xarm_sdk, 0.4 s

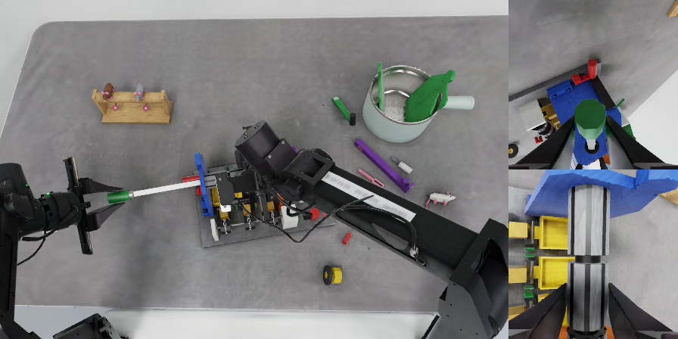R 318 50 139, 36 41 -84, 87 18 46, 30. L 267 291 141, 46 -60 -66, 87 18 45, 20. Camera -1 2 866, 41 4 -91, 2 -100 -3
right.set_servo_cartesian([317.7, 49.5, 138.5, 151.0, -17.0, 110.8])
right.set_gripper_position(286)
left.set_servo_cartesian([267.5, 291.4, 141.0, 145.5, 37.0, 78.9])
left.set_gripper_position(195)

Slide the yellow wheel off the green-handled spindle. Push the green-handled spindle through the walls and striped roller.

right.set_servo_cartesian([317.7, 49.4, 138.4, 151.0, -17.0, 110.8])
right.set_gripper_position(0)
left.set_servo_cartesian([270.2, 282.9, 141.2, 144.8, 36.9, 78.1])
left.set_gripper_position(0)
